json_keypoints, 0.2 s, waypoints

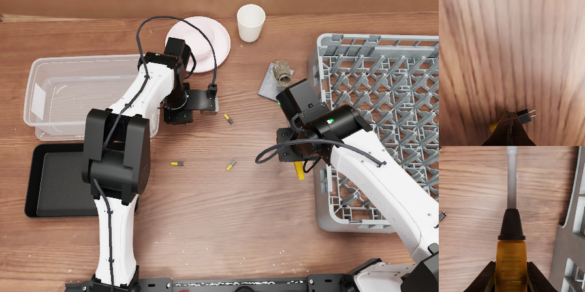R 296 -124 154, 24 1 -97, 4 -100 0, 19. L 436 128 19, 0 -11 -99, -100 -4 0, 0. Camera 33 42 910, 34 0 -94, -2 -100 0
{"right": {"points": [267.1, -125.9, 270.7, 295.5, -104.7, 154.4, 297.1, -143.6, 154.3]}, "left": {"points": [435.7, 141.4, 138.3, 426.3, 127.8, 19.0, 446.3, 128.6, 19.0]}}

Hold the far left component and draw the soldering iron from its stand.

{"right": {"points": [263.0, -86.6, 257.6, 284.9, -72.8, 140.0, 288.9, -92.3, 140.1]}, "left": {"points": [433.7, 142.1, 132.2, 421.6, 128.9, 13.1, 441.6, 129.7, 12.7]}}
